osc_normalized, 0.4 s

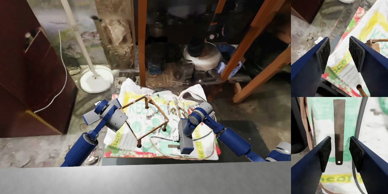R 381 -198 33, 0 0 -100, 100 -7 0, 32. L 495 216 202, 43 26 -86, 54 -84 1, 32. Base. Camera 119 1 831, 61 -1 -79, -2 -100 -1

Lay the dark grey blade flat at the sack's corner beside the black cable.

[0.002, -0.005, -0.080, 0.000, 0.000, 0.000, 0.40, 0.000, 0.000, 0.000, 0.000, 0.000, 0.000, 0.26, 0.000, 0.000, 0.000]
